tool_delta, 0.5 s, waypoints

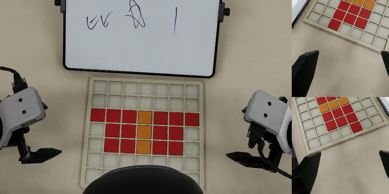R 172 774 264, -65 71 26, 38 1 92, 81. L -149 773 268, 66 72 24, 35 -1 -93, 80. Camera 864, 2 92 39, 100 -2 0

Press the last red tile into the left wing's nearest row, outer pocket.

R500500500500500500501 L497498498502501498501
